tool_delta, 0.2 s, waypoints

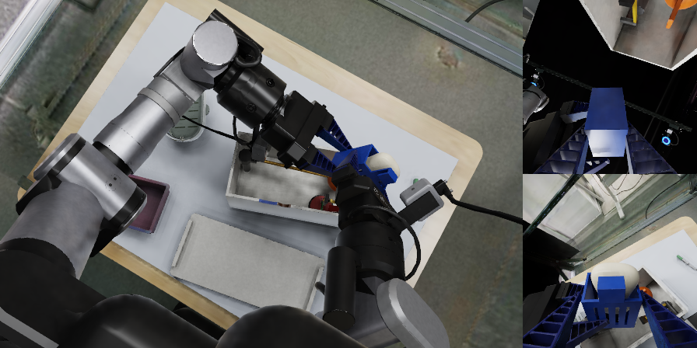R 165 844 174, 19 59 78, 61 55 -57, 77. L 137 866 186, 77 34 -54, 41 40 82, 42. Camera 1125, 0 98 20, 100 0 0

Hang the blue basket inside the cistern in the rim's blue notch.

R494502502500507500501 L500500500500500500489
